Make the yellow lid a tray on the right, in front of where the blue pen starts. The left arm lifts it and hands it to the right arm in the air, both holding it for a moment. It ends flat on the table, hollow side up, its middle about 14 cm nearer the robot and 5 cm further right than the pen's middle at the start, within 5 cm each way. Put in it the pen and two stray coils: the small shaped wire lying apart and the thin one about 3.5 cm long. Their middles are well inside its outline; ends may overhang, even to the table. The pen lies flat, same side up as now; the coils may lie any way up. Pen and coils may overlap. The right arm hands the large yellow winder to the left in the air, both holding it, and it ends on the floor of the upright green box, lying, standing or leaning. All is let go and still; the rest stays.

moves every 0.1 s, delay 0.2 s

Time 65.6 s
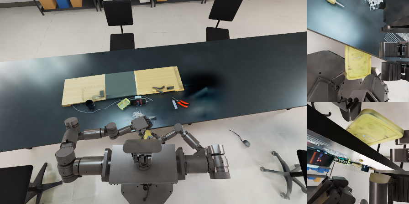C561 R497838342446530578584523549067e595794296 L491813352505596474555519582009e372761326

L493490555506503496500e501491506
L486495552504504499500e501490506
L478501546502505503500e501490507
L472507540500505505500e501490506
L467512534498504508500e501491505
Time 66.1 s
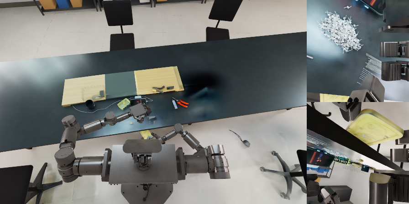C561 R497838342446530578584523549067e595794296 L488808379512597480559509580009e373757329

L466512525494502508500e501492505
L467513520495501508500e501493504
L473511514495501506500e501495503
L485506506497501504500e501497502
L495501502e500499501
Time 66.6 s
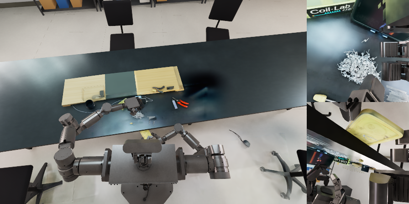C561 R497838342446530578584523549067e595794296 L471814394499596473561522576009e373753332

hold
hold
hold
hold
R482503498e487499502
